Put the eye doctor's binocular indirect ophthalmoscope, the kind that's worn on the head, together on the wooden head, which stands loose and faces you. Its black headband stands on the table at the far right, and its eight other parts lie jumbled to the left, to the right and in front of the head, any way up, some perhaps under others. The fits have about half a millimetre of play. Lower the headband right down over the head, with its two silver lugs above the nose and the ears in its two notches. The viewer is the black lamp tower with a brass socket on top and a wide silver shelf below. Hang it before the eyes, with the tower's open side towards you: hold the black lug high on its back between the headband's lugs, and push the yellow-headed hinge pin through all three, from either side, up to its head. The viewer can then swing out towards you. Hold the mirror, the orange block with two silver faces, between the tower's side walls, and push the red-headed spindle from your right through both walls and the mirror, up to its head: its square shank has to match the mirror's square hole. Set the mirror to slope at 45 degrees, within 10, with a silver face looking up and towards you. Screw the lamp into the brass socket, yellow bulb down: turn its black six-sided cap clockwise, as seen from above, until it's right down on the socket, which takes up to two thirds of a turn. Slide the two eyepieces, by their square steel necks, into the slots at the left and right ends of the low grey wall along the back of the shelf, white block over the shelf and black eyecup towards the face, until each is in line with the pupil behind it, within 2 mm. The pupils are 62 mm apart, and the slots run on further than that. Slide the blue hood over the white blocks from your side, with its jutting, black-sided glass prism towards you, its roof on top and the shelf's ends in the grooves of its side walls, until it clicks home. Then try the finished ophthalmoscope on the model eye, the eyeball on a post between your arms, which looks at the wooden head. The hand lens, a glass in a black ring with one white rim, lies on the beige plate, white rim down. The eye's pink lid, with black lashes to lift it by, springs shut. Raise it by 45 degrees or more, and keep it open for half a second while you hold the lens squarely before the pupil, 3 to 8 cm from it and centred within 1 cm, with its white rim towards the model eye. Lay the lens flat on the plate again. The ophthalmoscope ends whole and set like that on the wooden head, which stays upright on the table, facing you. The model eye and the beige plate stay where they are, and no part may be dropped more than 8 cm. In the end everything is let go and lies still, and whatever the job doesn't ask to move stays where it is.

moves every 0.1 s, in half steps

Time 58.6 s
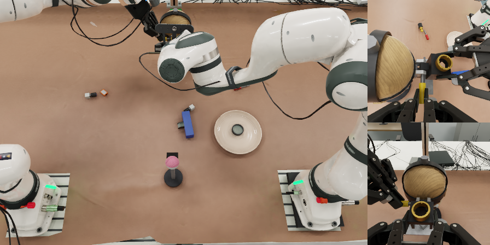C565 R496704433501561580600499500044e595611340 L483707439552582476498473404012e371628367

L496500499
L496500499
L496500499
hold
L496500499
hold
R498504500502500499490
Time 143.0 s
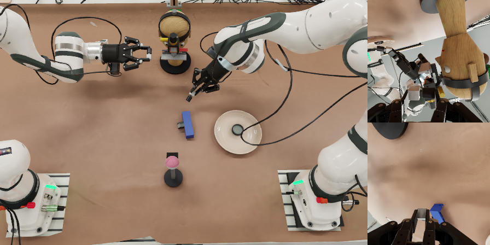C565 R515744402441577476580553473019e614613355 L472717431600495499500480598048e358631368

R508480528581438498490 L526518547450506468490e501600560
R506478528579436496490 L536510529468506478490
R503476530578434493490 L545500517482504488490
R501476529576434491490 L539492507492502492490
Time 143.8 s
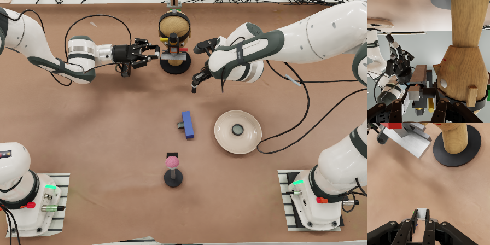C565 R517738410454589505570533564019e612608346 L479720435599485497503498600048e360643375

R497472530571430477490 L501496506499496496490
R497472530569430475490 L501496506499496496490
R495470530568430473490 L501496506499496496490
R493470529565430470490 L501496506499496496490
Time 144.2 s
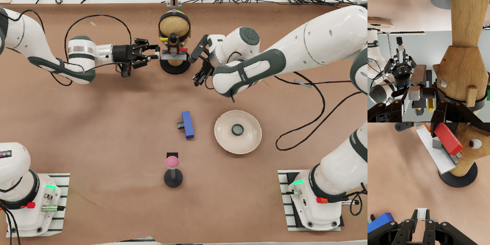C565 R518735414462590521543497590019e609606342 L479720436599485497503498600048e360643376

R492470527563432467490 L501496506
R488470524562434465490 L499496504
R487472522558434462490 L500494502
R485474519557434460490 L500494500
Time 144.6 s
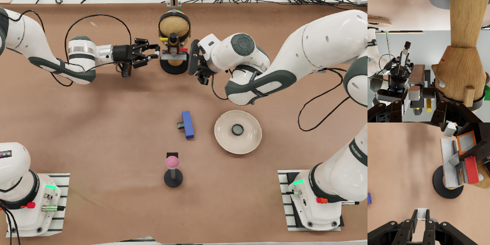C565 R519730418470588537506463593019e606605336 L479720436599484498502499600048e360643376

R482476523555434457490 L500494498
R483476531554436453490 L499496498
R484478535553436449490
R483478539554438443490
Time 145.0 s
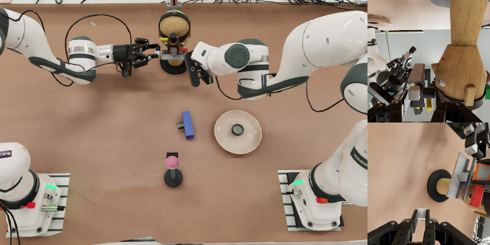C565 R519727420475583550466444576019e604604332 L480719436599483498501498600048e360643376

R483478539553438440490
R483478539554438437490
R482478541552438434490
R482478541551438432490
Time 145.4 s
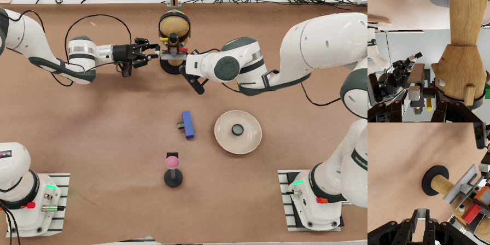C565 R519724423482577562435444551019e603604331 L480719436599483498501498600048e360643376

R482478541549440429490
R479478538545444430490
R477482536542450434490
R466486531535458445490
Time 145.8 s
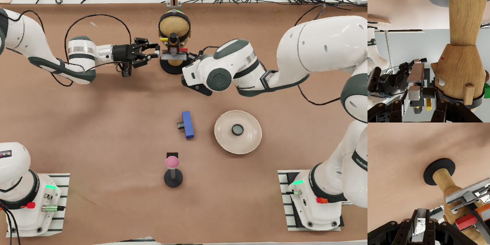C565 R521720427491567574408467519019e601604329 L479719436599483499501498600048e360643376

R454490528529464453490
R441496523522472468490
R431502523517478479490
R433508521513484487490
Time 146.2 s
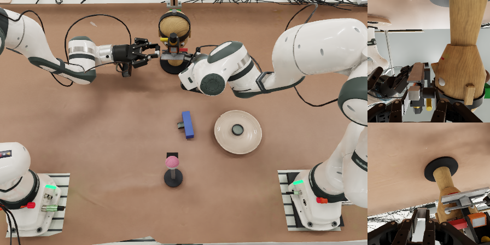C565 R518718428492563577402479507019e599605329 L479719436599483499501498600048e360643376

R440510519512488491490
R451512517510490494490
R460512515508492494490
R464512514507492496490
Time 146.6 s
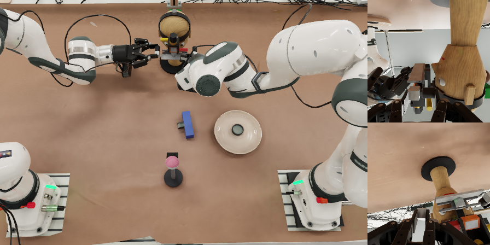C565 R515718429492562578402480506019e597606329 L479719436599483499501498600048e360643376

R466510513507492496490
R468512513507492496490
R469512511507492496490
R471510512507492496490
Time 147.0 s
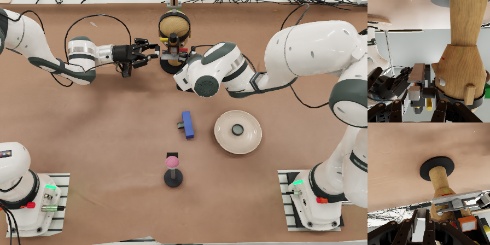C565 R513718429492561579402481504019e596607329 L479719436599483499501498600048e360643376

R479510512505494497490
R488506509
R499500506
R503496503
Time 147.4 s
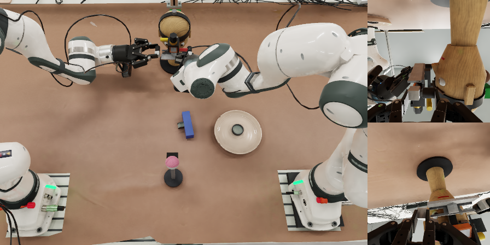C565 R510720431491559580401484501019e593609330 L479719436599483499501498600048e360643376

R506494499
R505496495
R504496493
R502496492
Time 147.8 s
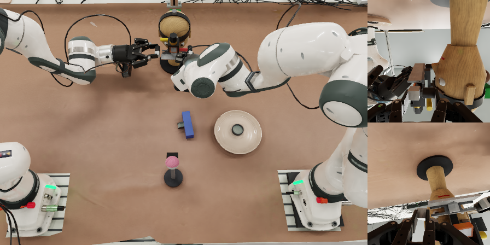C565 R511720431491559580402483502019e593609330 L479719436599483499501498600048e360643376

R504496493
R503496495
R505496495
R505498495
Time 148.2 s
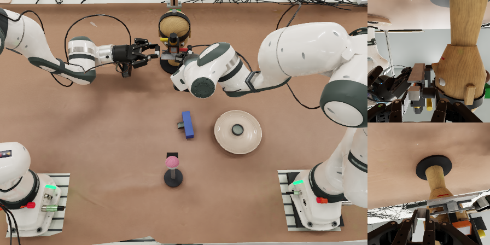C565 R510719431491559580402482502019e593608330 L479719436599483499501498600048e360643376

R506500493
R507502496
R505502497
hold
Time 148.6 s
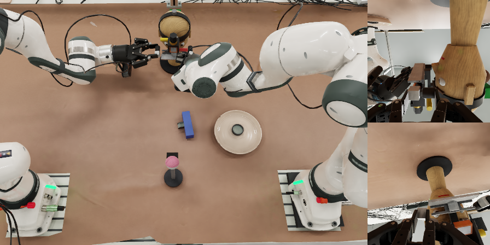C565 R511719430490560580402482502019e594608330 L479719436599483499501498600048e360643376

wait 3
R498502500 L506502499500500498490
R497504497 L513504499499502496490
R497504497 L517504498
R496504499 L519504498497502493490
R498504500 L519506498497502493490
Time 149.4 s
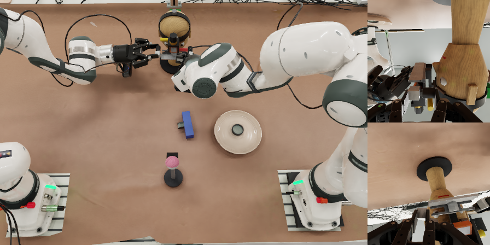C565 R511719430490560580402482502019e594608330 L480718435598482498502498600048e360643376

R498504500 L516508502
R494504501 L514508503
R487504501 L511508505
R485504501 L510506509
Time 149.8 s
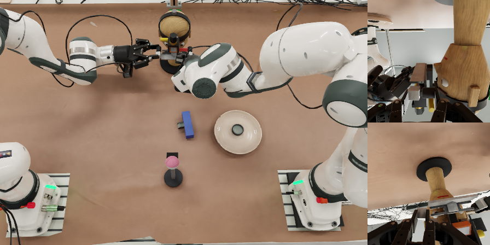C565 R511719429490560579402482501019e594608330 L481719435598482498502499600048e360644376

R485506503 L509506512
R487504505 L509508516
R488504507 L507506522
R489504510 L506506520
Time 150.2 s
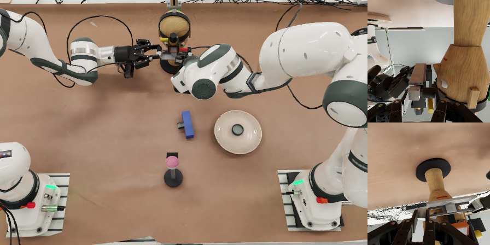C565 R510720429490560579402482501019e594608330 L481719436598481498502499600048e360645377

R489504510 L505504515
R491504512 L508504510
R492506517 L511504507
R494508519 L513504507
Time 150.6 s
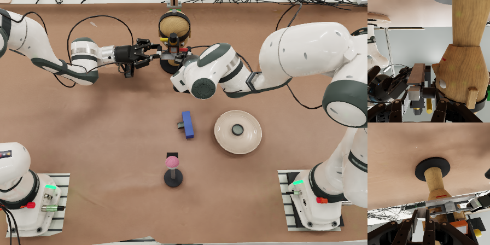C565 R510719429489560580402482501019e594608330 L481719436598480498502499600048e360646377

R495510519 L515504508
R494510515 L512504509
R493510511 L510504511
R488508507 L508504510501500504490
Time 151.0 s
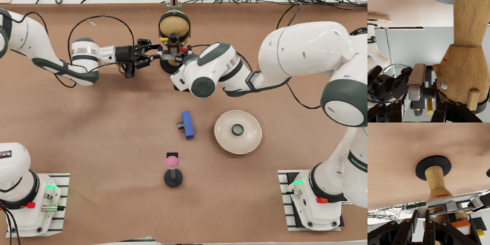C565 R510719431490559580402482502019e593608331 L482719436598480498502499600048e361646377

R485508505 L508506510500500508490
R485508505 L508508510501500515490
R485508503 L506508508500500516490
R489506502 L503506503499500520490
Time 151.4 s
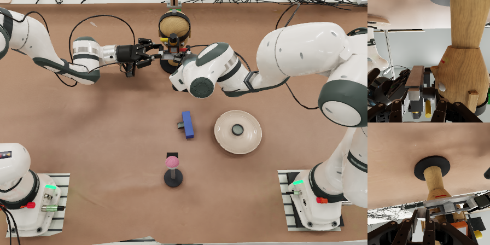C565 R509720431490559580402482501019e592609331 L483720437598483498502498600048e361646377

R491506502 L500506500499500522490
R491506504497500495490 L496508499497500522490
R495508503498500489490 L492506500497500520490
R497510503497502487490 L490506500496500516490
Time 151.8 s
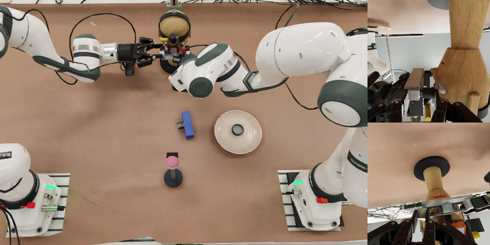C565 R508720431490560580401484500019e592609331 L484720437599488498502498600048e363643376

R497510503497504485490 L488506499497500514490
R498510501498504483490 L492504498497500514490
R500510502500504484490 L495504497497500514490
R500512502499504485490 L499502496497500514490
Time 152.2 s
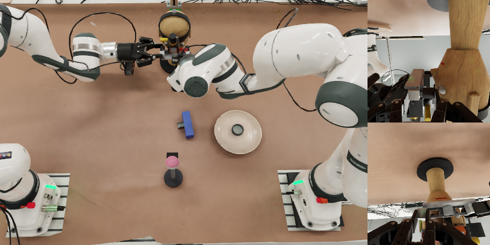C565 R508720431494560580400491499019e591610331 L484720437600491498502498600048e363641375

R500510502498504489490 L503500497497500512490
R500510502498504491490 L505498497497500512490
R501508502499504496490 L505498497498500510490
R498504501499506494490 L503498497498500508490
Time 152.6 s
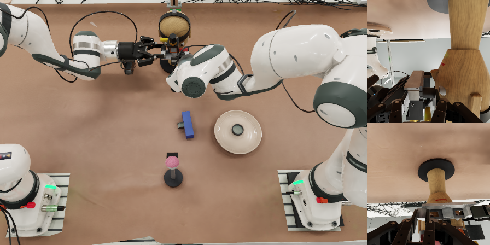C565 R508721431496560580400494499019e590610331 L485720437600494497503498600048e364640374

R496502501499506494490 L500498498499498506490
R490500500499504494490 L497500497
R487500501499504494490 L497500497
R489500502499504494490 L497500497
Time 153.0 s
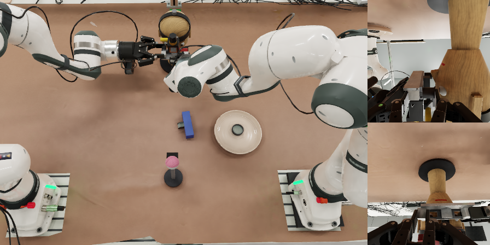C565 R507720431498561579400496500019e589611331 L486720437600495497503498600048e365639374

R489500502499502494490 L497500497
R491500502 L497500497
R494500501 L497500497
R496500501 L497500497
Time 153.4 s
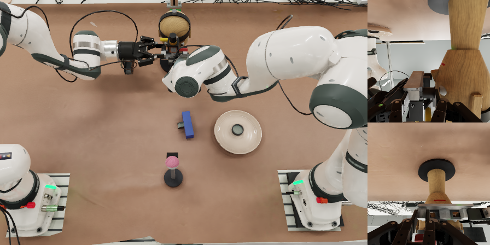C565 R506720431499561579400498500019e588611331 L486720437600496498502498600048e365638374

hold
hold
hold
hold
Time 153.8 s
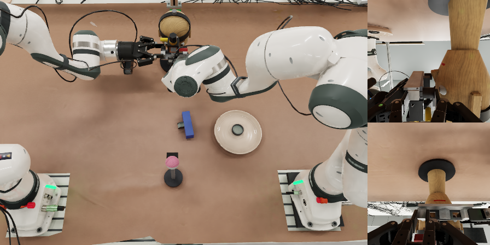C565 R506720431499561579400499500019e588612331 L485720437600497499501499600048e365637373

hold
hold
hold
hold
hold
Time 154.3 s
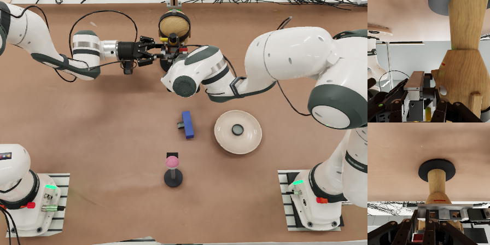C565 R505720431500561579400499501019e588612331 L485720436600497499501499600048e365637373

R500498500500500500514 L500500500498502500514
R500498500500500500510 L500500500498502500509
R500500500500500500510 L500500500500502500509
hold
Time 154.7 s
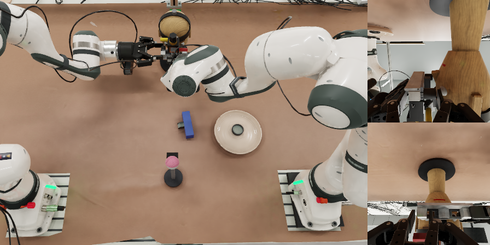C565 R505720431500561579400499501029e588612331 L485720436600497498502500600058e365637373

hold
R502502499 L501496502
hold
hold
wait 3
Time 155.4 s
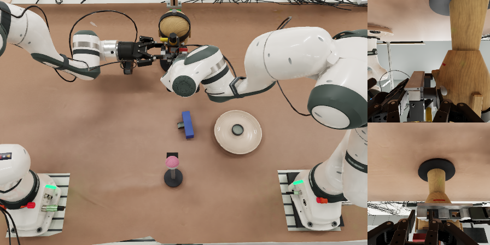C565 R505720431500561579400499501029e588612331 L485720436600497498502499600057e365637373

hold
R503492488 L485500501
R502484476 L473502500
R504474466498502501500 L457498498507500504500
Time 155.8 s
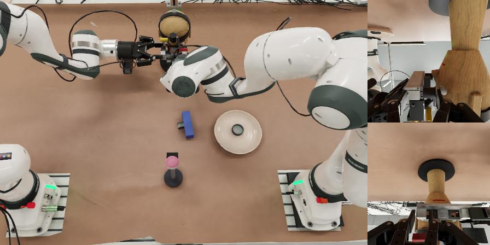C565 R505720430500561579400499501029e588612331 L484720437600497497503498600057e365637373

R508464457 L445494498517502508500
R527456455486508509500 L430484492537504517500
R543454455476512517500 L417476485554508525500
R569444450459520527500 L417476477569514530500
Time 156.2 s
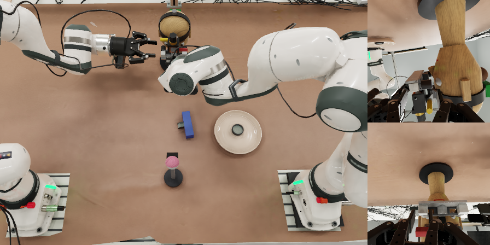C565 R506717425502567574400495508029e592609329 L476718438600505493508482598057e363632370

R582436447448526537500 L418480471576518536500
R594430442441532544485 L435490469580522537460
R598424439440536546485 L452502468582526537460
R599426435443544542487 L474514469582532535460
